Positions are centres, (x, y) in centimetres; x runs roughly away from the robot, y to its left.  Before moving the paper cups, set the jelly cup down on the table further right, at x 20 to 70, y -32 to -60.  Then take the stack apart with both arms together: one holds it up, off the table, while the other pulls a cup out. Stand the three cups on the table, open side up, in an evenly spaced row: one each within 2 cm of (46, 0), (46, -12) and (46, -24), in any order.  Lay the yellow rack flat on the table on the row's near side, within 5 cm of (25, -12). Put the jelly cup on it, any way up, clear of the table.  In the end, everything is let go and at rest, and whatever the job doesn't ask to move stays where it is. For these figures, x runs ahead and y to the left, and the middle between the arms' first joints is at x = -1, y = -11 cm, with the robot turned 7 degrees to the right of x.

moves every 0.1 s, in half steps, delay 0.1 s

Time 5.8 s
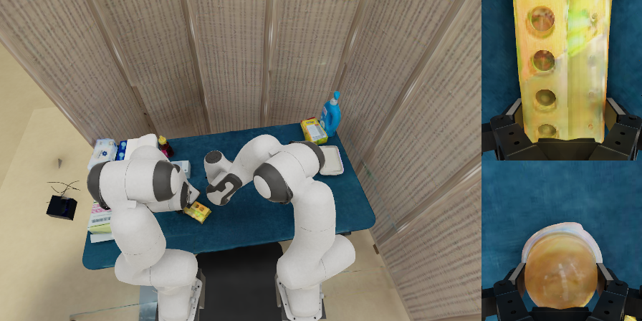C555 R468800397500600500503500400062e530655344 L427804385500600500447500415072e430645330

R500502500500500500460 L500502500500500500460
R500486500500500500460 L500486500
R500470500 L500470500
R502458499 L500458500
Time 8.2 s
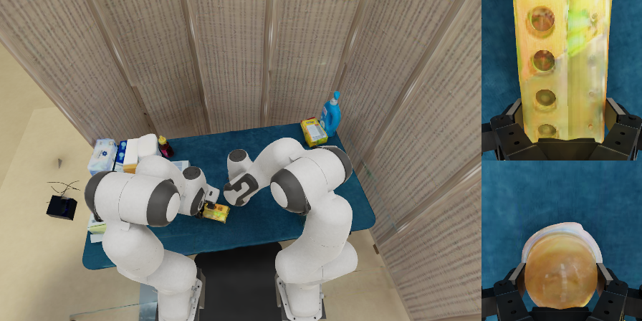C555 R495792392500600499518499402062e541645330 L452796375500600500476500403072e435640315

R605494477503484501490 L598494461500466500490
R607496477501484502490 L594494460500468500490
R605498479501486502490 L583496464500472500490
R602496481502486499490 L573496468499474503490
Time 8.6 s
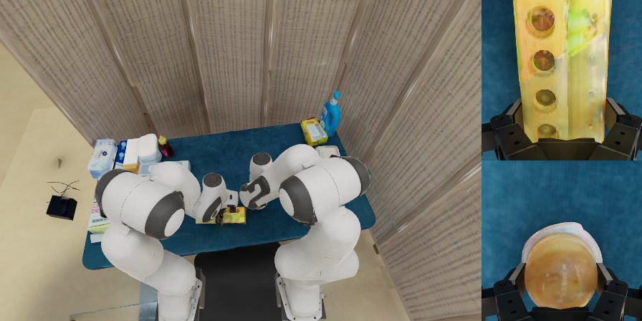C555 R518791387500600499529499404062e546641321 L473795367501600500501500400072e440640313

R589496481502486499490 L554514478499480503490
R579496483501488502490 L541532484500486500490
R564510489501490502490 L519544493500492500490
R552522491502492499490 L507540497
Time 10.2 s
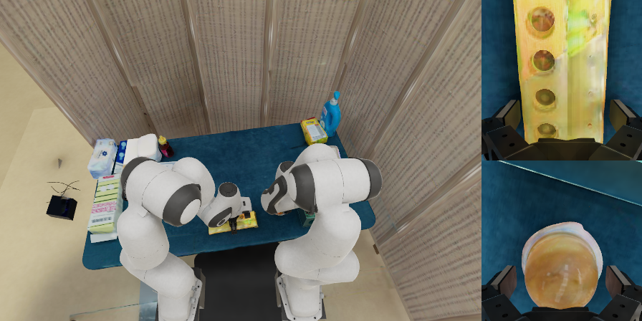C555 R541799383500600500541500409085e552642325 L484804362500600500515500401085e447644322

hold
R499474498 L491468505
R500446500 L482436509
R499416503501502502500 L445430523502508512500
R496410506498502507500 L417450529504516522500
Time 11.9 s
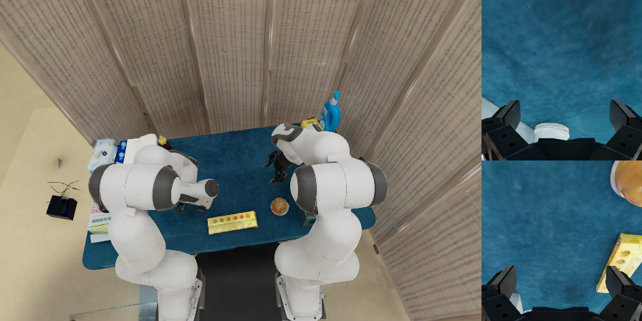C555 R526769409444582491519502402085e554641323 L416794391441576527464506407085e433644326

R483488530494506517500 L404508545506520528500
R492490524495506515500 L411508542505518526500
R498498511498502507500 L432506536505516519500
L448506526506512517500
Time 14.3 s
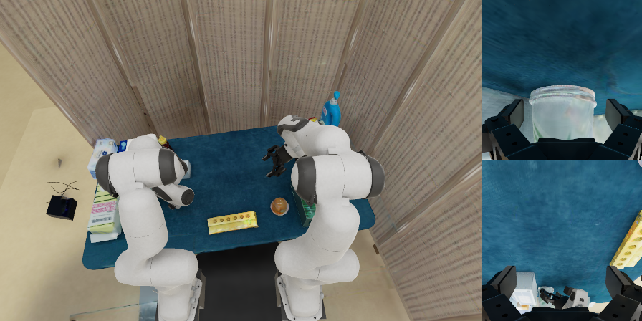C555 R522767415434574490515500401085e556644330 L381800409432558545445500416078e426655345

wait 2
L491502505
L482504513
L475506518
L477508517
L483506513
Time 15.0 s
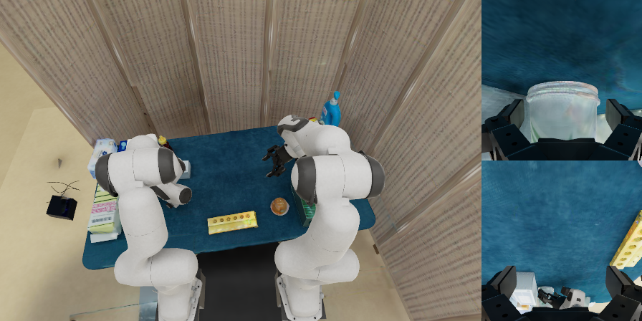C555 R522767415434574490515500401085e556644330 L378801412432558545445500416078e425656346

L488504509
L493504505498500501460
L497502503500500500460
L499500503500500500460
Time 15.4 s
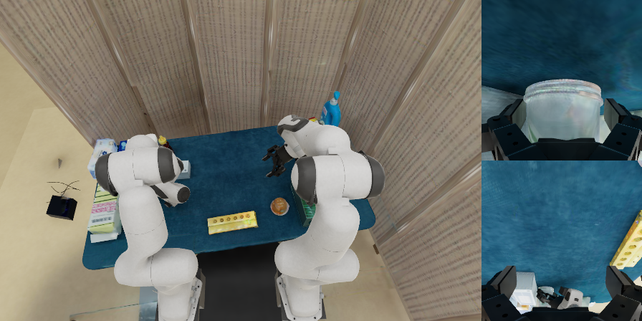C555 R522767415434574490515500401085e556644330 L376801413432558545445500416072e424657347

L498502501500500500460
L498502501500500500460
L498502501500500500460
hold
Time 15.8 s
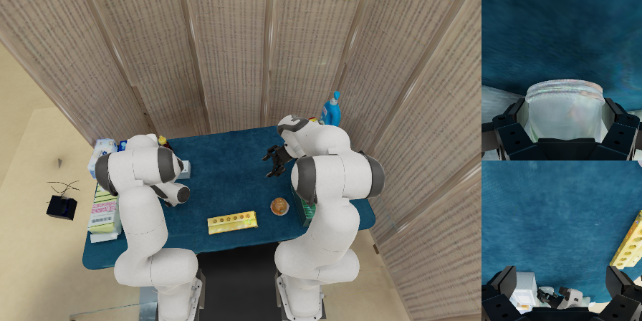C555 R522767415434574490515500401085e556644330 L376801413432558545445500416069e424656347

hold
R494500502500500504500 L500490489495490493490
R489498504499500509500 L503480475492482484490
R481498507497500514500 L508474469486472473490
R482498509497500516500 L505476468484468470490
R481496512498500518500 L509486473482466464490
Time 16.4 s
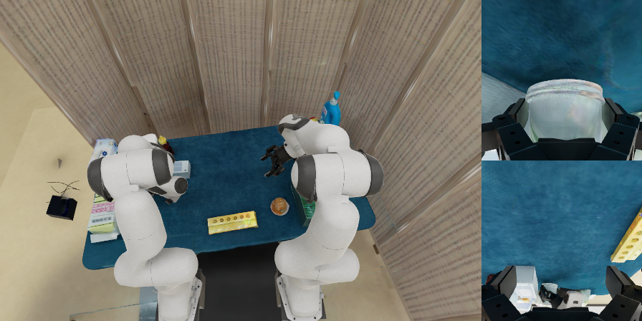C555 R520766416429570489515500401085e556645332 L376798408435569531459502409069e422652342

R479496512498502518500 L513492478485466461490
R476494511498500518500 L515490484486470458490
R475496512499500520500 L518492485488472457490
R475494514499500520500 L525494486491476454490
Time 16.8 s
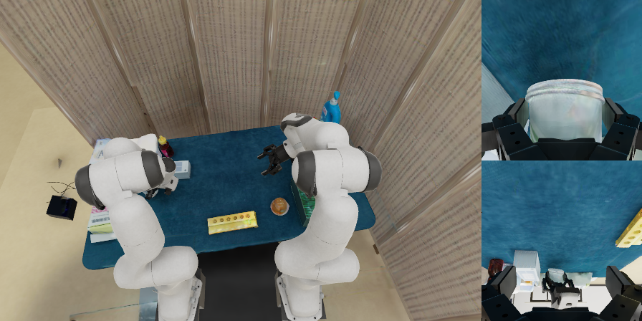C555 R515766418422561488515500401085e557647337 L379796404453588510482501402069e418649336

R477496513499500520500 L526494490492482456490
R486496508498500511500 L519494495495490470490
R484496508499500513500 L524496495497494465490
R480492510497500516500 L531498497498494460490
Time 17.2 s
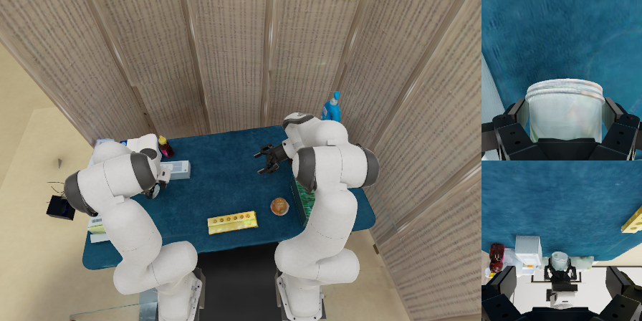C555 R512765420416552487515500401085e559650342 L382795403477597501494500400069e414647331

R485496510499500513500 L526498495498494462490
R487500511501502513500 L526496496498498460490
R480492510500502517500 L545498500497502452490
R476492509499500520500 L562494506500500442490
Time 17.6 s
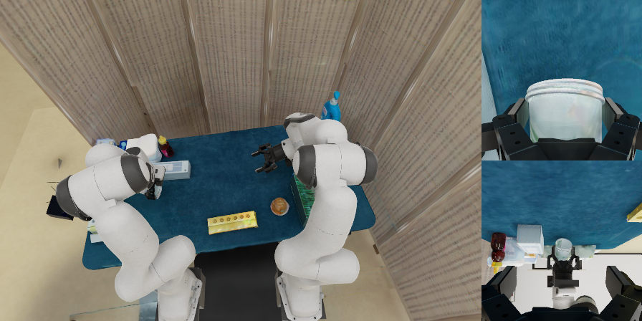C555 R508765421411544487515500401085e560652345 L388795402505600499497499400069e410647329

R477496513497500520500 L561488509502498444490
R478494515497500520500 L592468523504498447490
R478494515499500520500 L610450535503496452490
R476494516499502520500 L619438543504496454490
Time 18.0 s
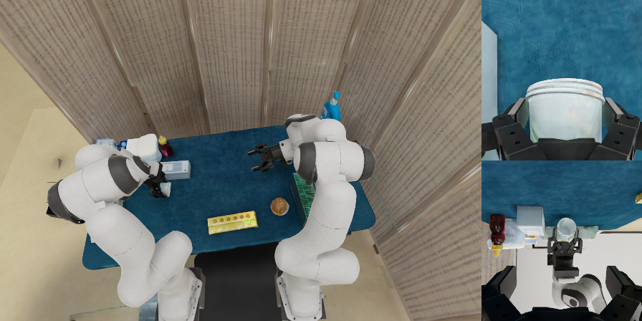C555 R503764423406531486515500401085e562657351 L404792404543590500499500400069e404649328

R475492514499502520500 L614440536504496454490
R477492513499500520500 L607444534506494453490
R480492514499500520500 L610446535504494454490
R478494515497502520500 L612444537504494454490
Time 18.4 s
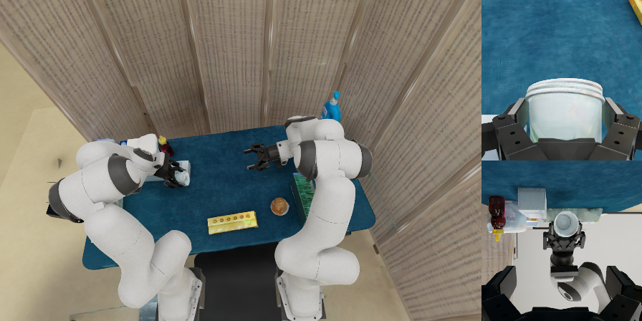C555 R498763426403518485515500401085e563662356 L428779412570571504504502400069e404649329

R477494513497502520500 L612442537504496454490
R479494512499500520500 L609442538506494453490
R480492514500500517500 L609444538504494454490
R483492513499502515500 L608446536504494454490
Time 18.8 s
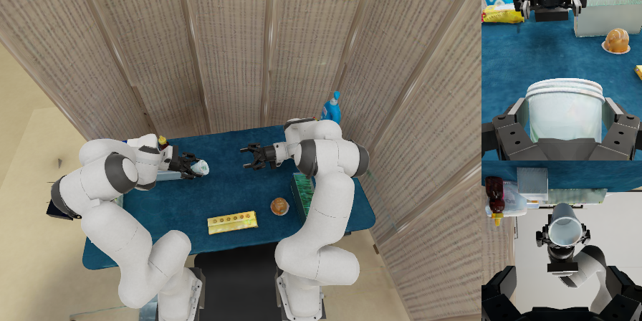C555 R494762428401505485515500401085e565667361 L451767419590543508508502400069e401653333

R483492511499502515500 L608444536505494456490
R486494509499500513500 L599450535503494458490
R489494511499500513500 L591454532503494463490
R493494509500502511500 L567464524502496471490
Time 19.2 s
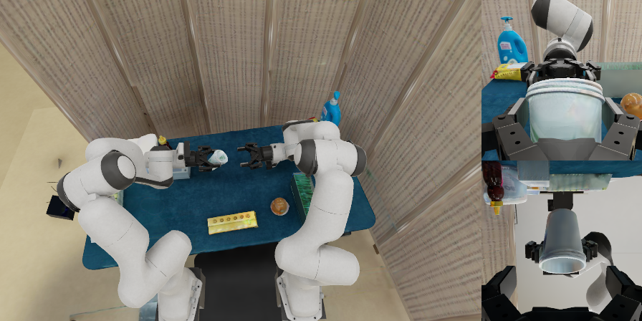C555 R490762429401496485515500401085e565672364 L473756426598513512513500401069e397659339

R492494507499502509500 L550472519503496480490
R496494506 L523484510503498490490
R498494505 L508494503
R501496504
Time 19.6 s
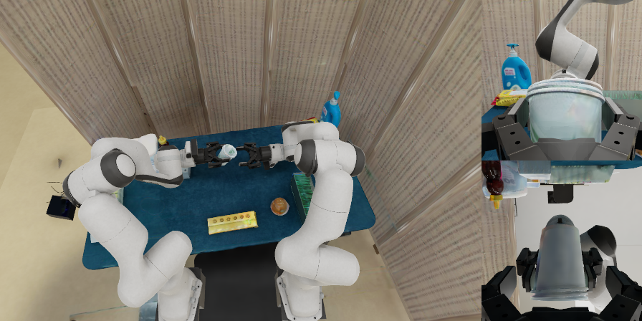C555 R489762430401492485515500401085e566674365 L482752429599500514514500401069e395663344

R503496501
R501496502
R501496502
hold
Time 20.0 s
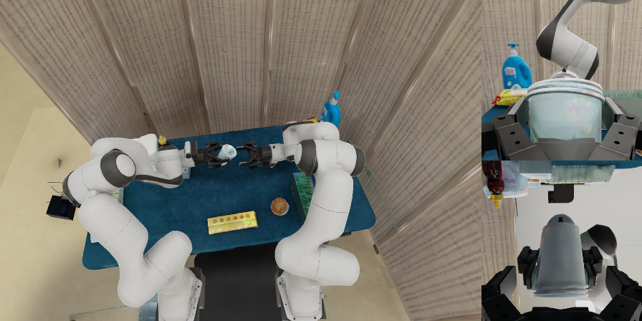C555 R489761430401492485515500401085e566674365 L482752429599500514514500401069e395663344

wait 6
R474498495
R454498492
R457502493
R466500496
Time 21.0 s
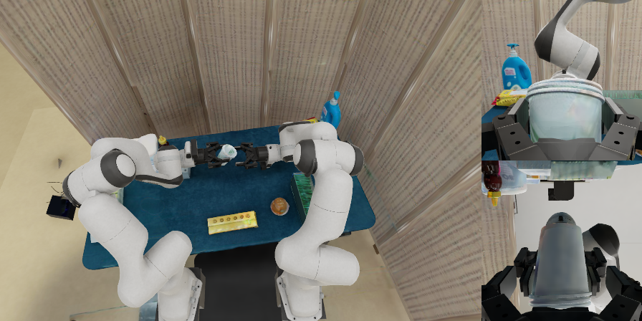C555 R483761429402491485515500401085e565674365 L482752429599500514514500401069e395663343

R478498498
R473500495
R473502495
R482500498
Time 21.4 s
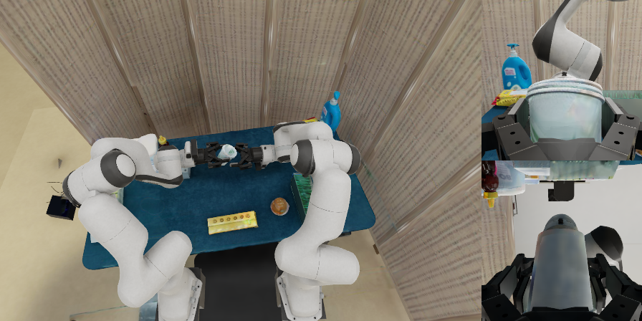C555 R478761428402491485515500401085e562674365 L482752429599500514514500401069e395663343

R489500498
R487500499
R484500497
R482500498
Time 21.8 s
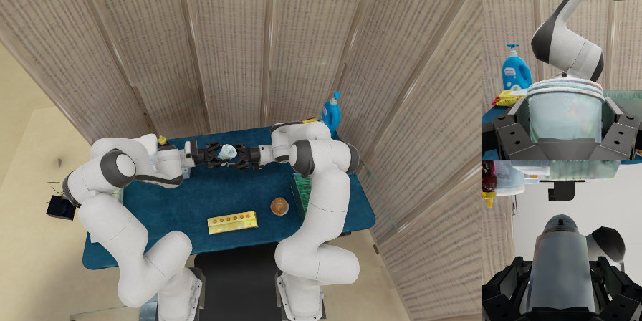C555 R475760428401491485515500401085e561673365 L482752429599500514514500401069e395663343

R489500498
R496502500502500499460
R500502500502500499460
R500502500499500498460
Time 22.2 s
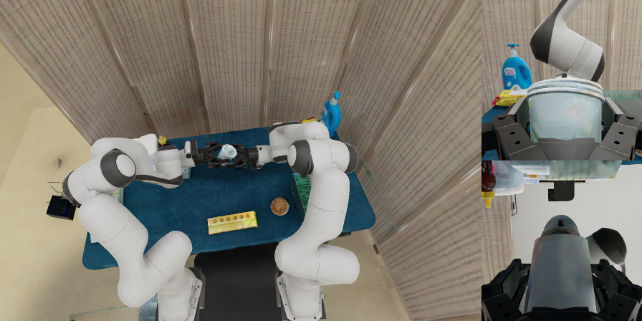C555 R473760428401491485515500401076e560673366 L482752429599500514514500401069e395663343

R500502500499500498460
R499500498500500500460
R499502498500500500460
R499502498500500500460
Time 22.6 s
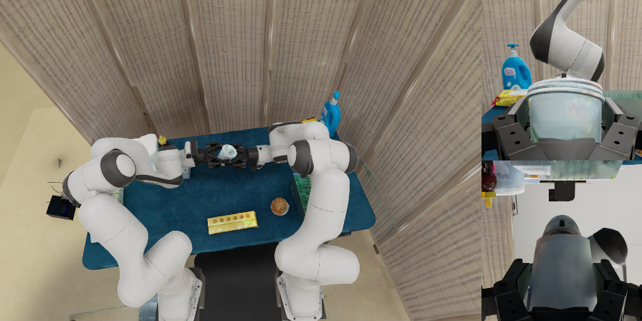C555 R473760428401491486514500401060e560673365 L482752429599500515515500401069e395663343

R499502498500500500460
L501500502500500500516
L501500502500500500516
L499500503500500500516
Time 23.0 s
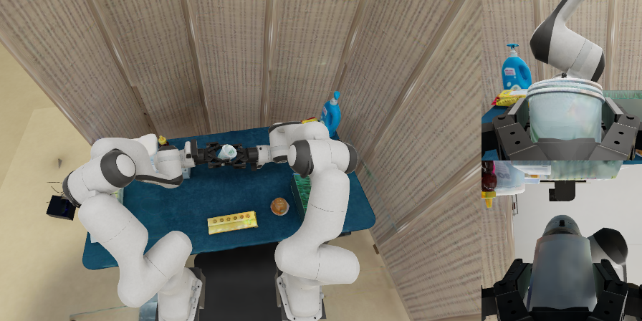C555 R473760428401491486514500401059e560673365 L482752429599500514514500401072e395663343

L498500501500500500510
R500512504499506487490 L499490498497500514500
R500528506499512475490 L497478497494500530500
R497538503498518462490 L497468497492500548500
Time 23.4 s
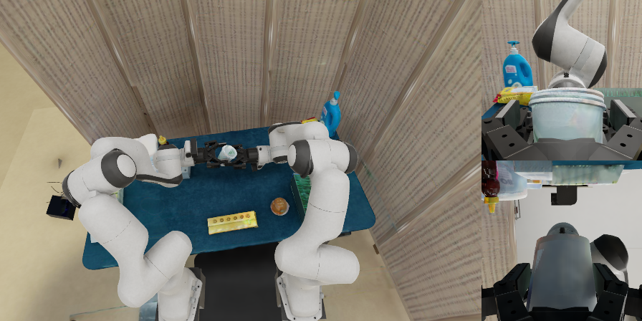C555 R473763429401496489511499401059e559672364 L481751430599506515515500401085e398660341

R494540502499522458490 L498472494491500550500
R496548506498524456490 L494494496490500553500
R498548505499522458490 L492506497491500550500
R498544507498520462490 L492518501492500552500
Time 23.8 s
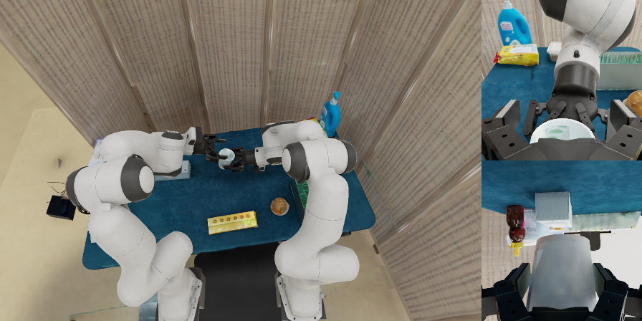C555 R473772430404527504496498400059e553662357 L480746430589543514515501401085e416646328

R500538506500520466490 L494524500490500553500
R500528504500514472490 L490534502490500553500
R501524502499512479490 L488536502490500553500
R499510503498506490490 L486538503490500553500
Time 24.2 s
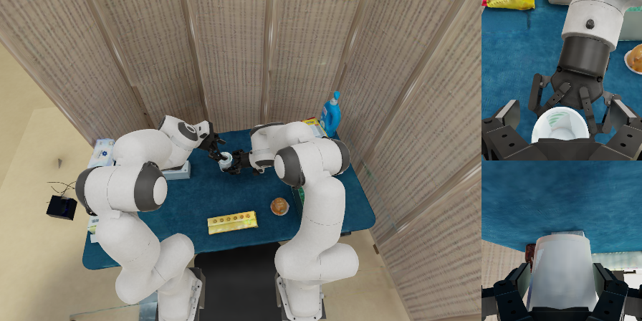C555 R473780431414548514483500401059e547658352 L478751430566574510514500401085e425643324

L489538504490500553500
L489536506492500552500
L488540507493500554500
L487534505493498550500
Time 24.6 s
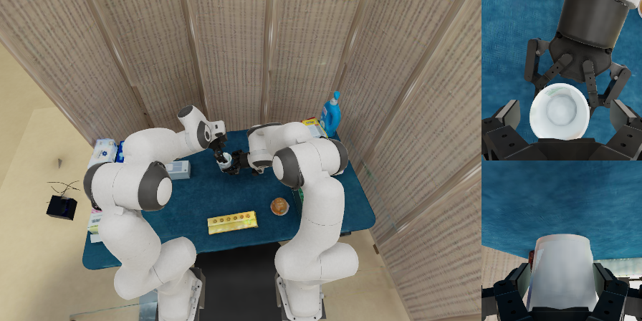C555 R472781431415551516481500402059e546658352 L476758430533594505514500401085e428644327

L489530504492498546500
L489524506495500536500
L492520507496500529500
L497512503497500514500
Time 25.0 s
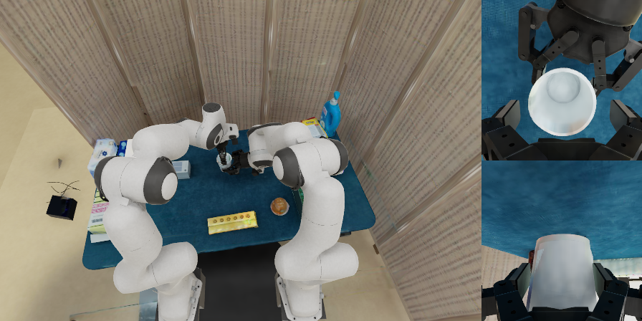C555 R472781431415551516482500402059e546658352 L474764430504600501514500401085e430646332

L496504501
L494500502
L497502497
hold
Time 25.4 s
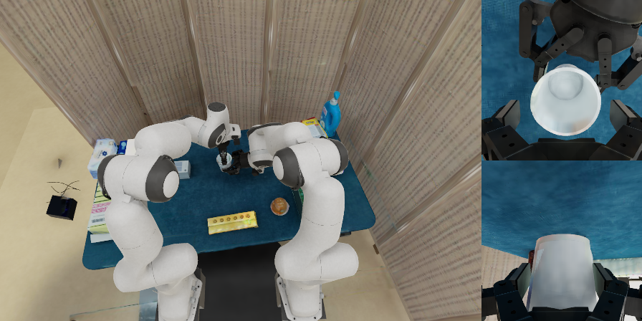C555 R473781431415551516482500402059e546658352 L474764431500600500514500401085e431647334

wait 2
L501510497
L503516497
L504518499
L503514501
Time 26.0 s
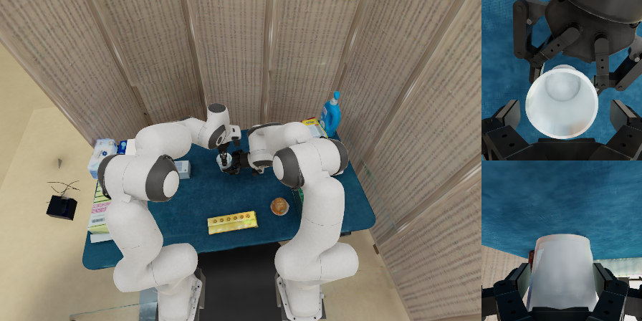C555 R473781431415551516482500402059e546658352 L474766430500600499514499401085e431648335

L501508502
L501504502
L501504502
L499502503
L499502503
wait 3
L501502502502498499470
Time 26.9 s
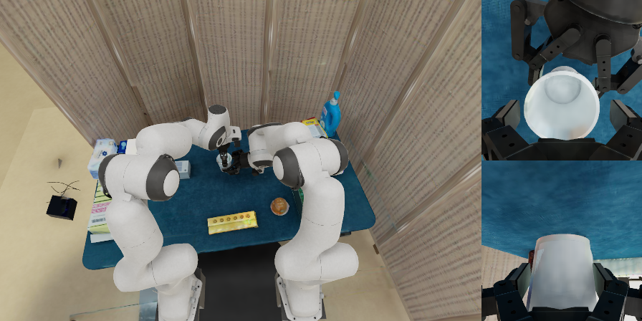C555 R473781431415551516482500402059e546658352 L474767430500600499514499401085e431648335

L501502502502498499470
L500502500500500500473
L499502498498502501483
L499502498498500501483
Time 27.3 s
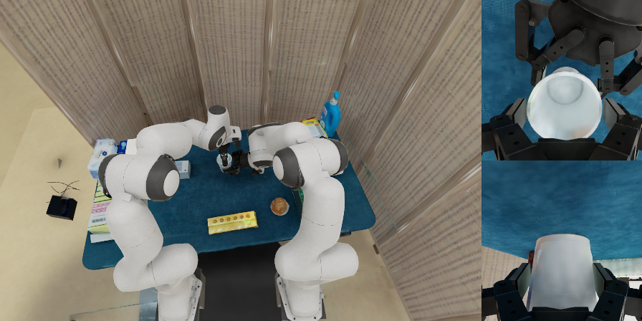C555 R473781431415551516482500402059e546658352 L474767431500600500515500401072e431648335

L499502498498500501483
hold
hold
L499490498
L499478498
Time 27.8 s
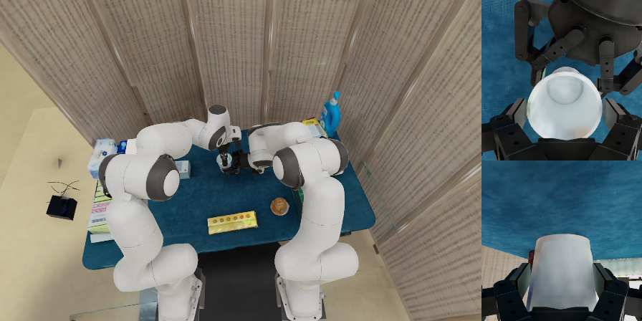C555 R473781431415551516482500402059e546658352 L474767431500600500515500401072e431648335

L499456496
R502504499 L500442496
R502504499 L500432496
L501430497
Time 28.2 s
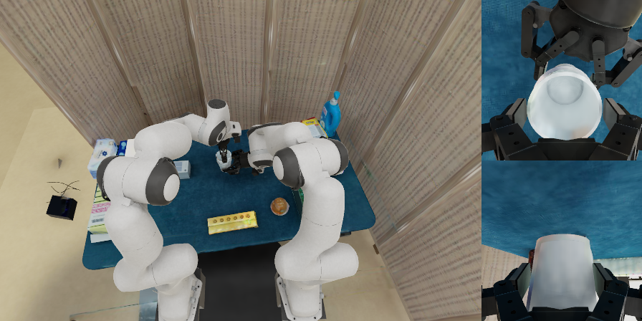C555 R473781431415551516482500402059e546658352 L474758431500600500515500401072e432646331

L499436498
L499444498
L499472498
L501492497
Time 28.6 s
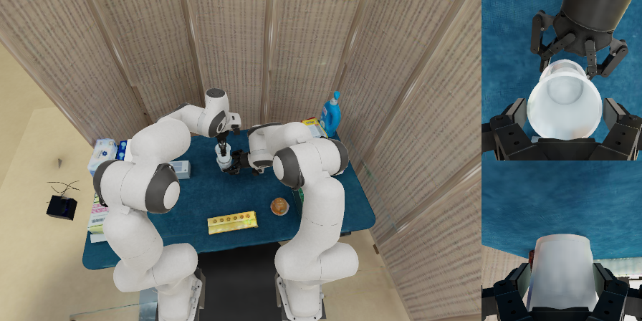C555 R473781431415551516481500402059e546658352 L474746431500600500515500401072e433643326

L501504497
hold
hold
hold
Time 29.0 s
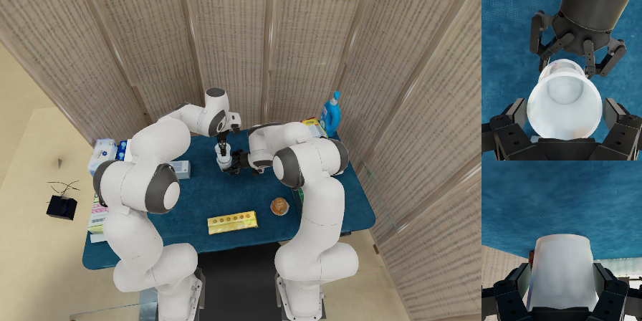C555 R473781431415551516482500402059e546658352 L474746430500600499514499401072e433643325

L478498483
L457498467
L436498449
L435498448
L429508442
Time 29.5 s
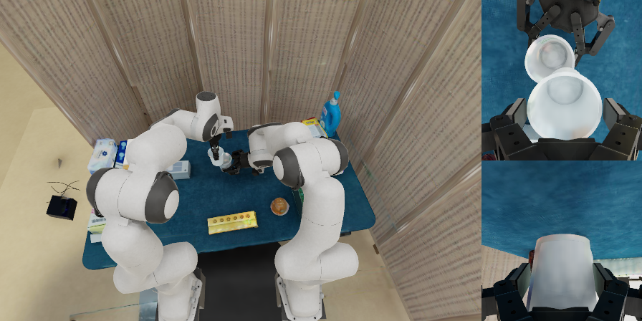C555 R473781431415551516482500402059e546658352 L465746423500600499515499401072e434640317

L421514438
L427544442
L441568452
L471594475
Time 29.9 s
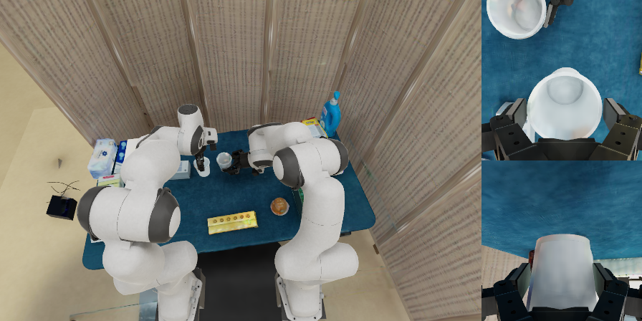C555 R473781431415551516482500402059e546658352 L449752411500600499515499401072e436638306

L486600492
L499592503
L499584503
L497566503
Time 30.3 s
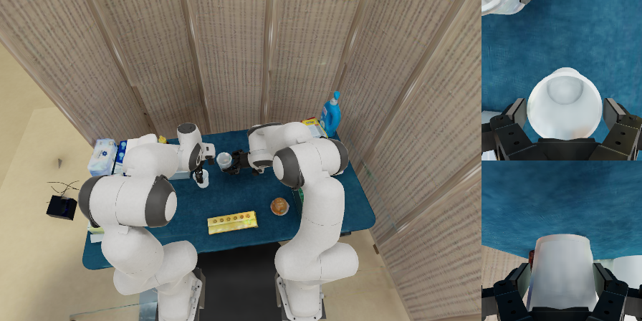C555 R473781431415551516482500402059e546658352 L447772409500600499514499401072e432640315

L497560503
L499548503
L501542502
L501526502
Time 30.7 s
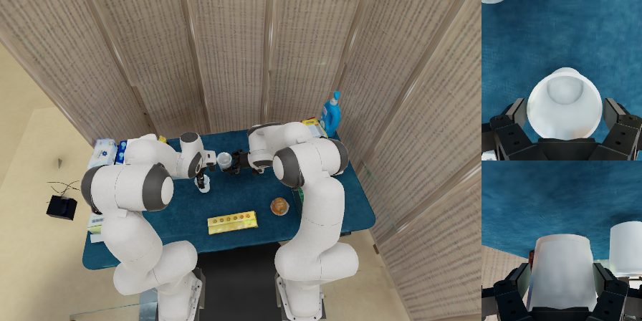C555 R473781431415551516482500402059e546658352 L447784409500600499514499401072e428643325

L499520503
L499508503502500499514
L499504503502500499513
L498504501500500500513
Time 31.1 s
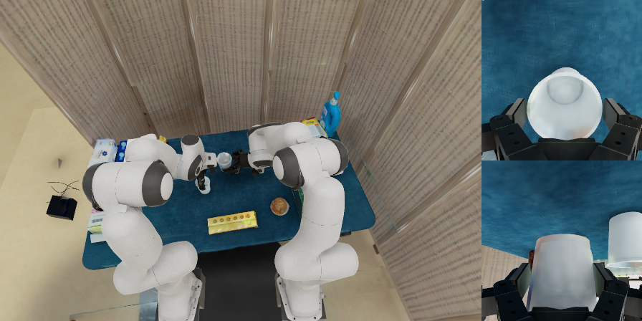C555 R473781431415551516482500402059e546658352 L447787409500600500514500401076e427644327

L499502498500500500506
hold
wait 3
L500468500
L500438500
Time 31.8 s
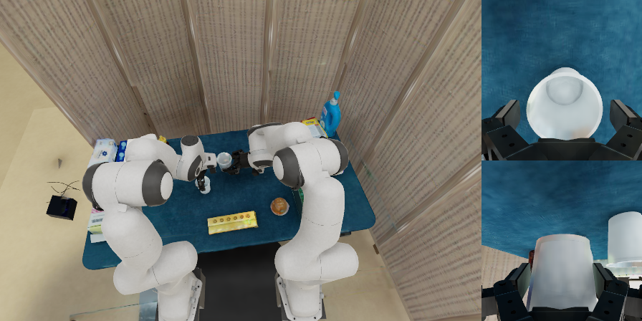C555 R473781431415551516482500402059e546658352 L447786409501600500515500401085e428644326

L505406502
L510400505
L539418528
L563434547
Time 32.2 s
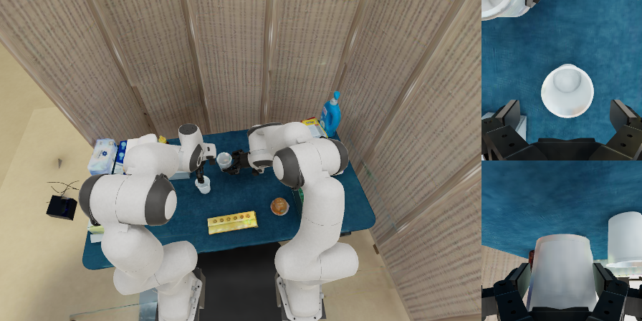C555 R473781431415551516482500402059e546658352 L448768411500600501514501401085e432640316

L589468565
L586492570
L576506565
L567504558
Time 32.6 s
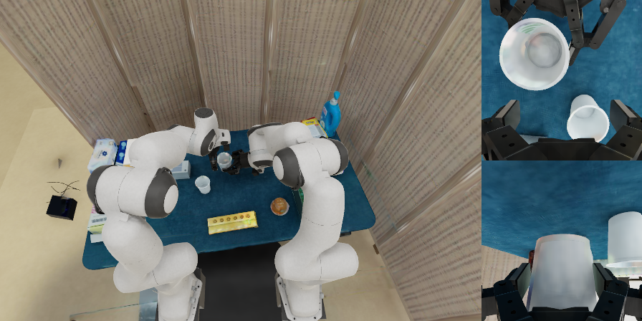C555 R473781431415551516482500402059e546658352 L466762423501600501514500401085e432642323

L545512539
L529532525
L508540510
L501530508
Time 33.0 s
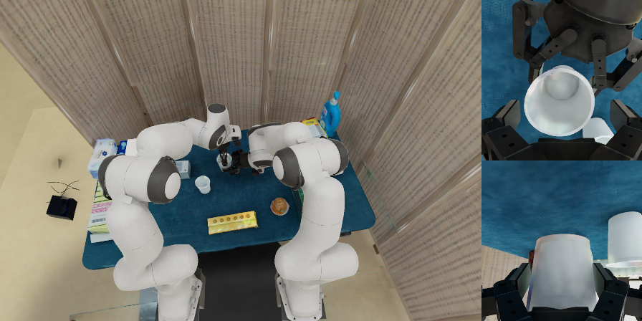C555 R473781431415551516482500402059e546658352 L475766430501600500514500401085e432647334

L497508503
hold
hold
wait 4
L500500500500500500470
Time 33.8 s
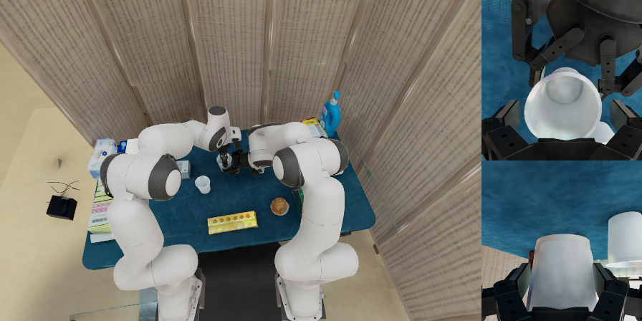C555 R473781431415551516482500402059e546658352 L474769431500600500514500401085e432648336

L500500500500500500470
L500500500500500500473
L501500497498500501483
L499500498498500501483
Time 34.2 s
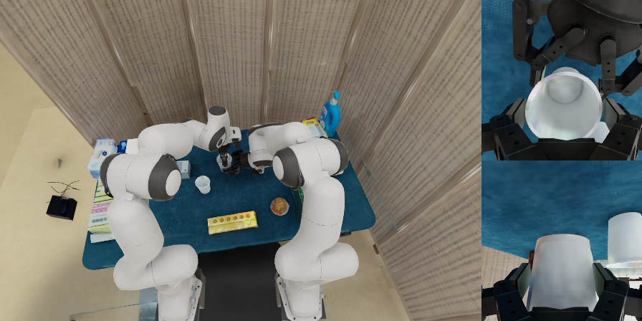C555 R473781431415551516482500402059e546658352 L474769431500600500514500401072e432648336

L502500499498500501483
L502502499
hold
L499488498
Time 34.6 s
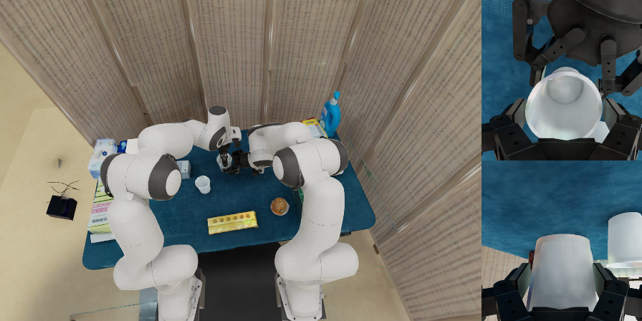C555 R473781431415551516482500402059e546658352 L474768431500600500514500401072e432648336

L499476498
L501456497
L501444497
L501434497
L499430498
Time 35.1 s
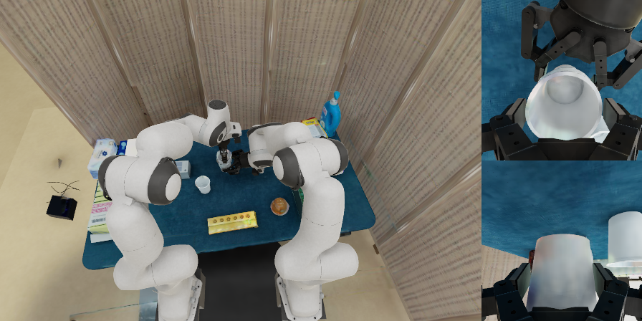C555 R473781431415551516482500402059e546658352 L475759431500600500515500401072e432646332

L499436496
L500446496
L501474497
L502492499
